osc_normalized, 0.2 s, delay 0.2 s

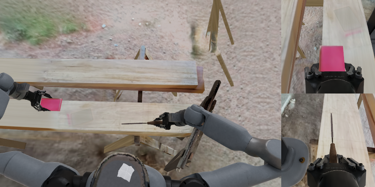R 347 -113 13, 9 58 -81, 98 7 16, 22. L 427 500 11, 1 -47 -88, -100 -2 0, 75. Camera 15 -39 1185, 40 1 -92, 5 -100 1

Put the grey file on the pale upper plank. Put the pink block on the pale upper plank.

[0.005, -0.002, 0.134, 0.000, 0.000, 0.000, 1.00, 0.002, 0.001, 0.137, 0.000, 0.000, 0.000, 0.33]
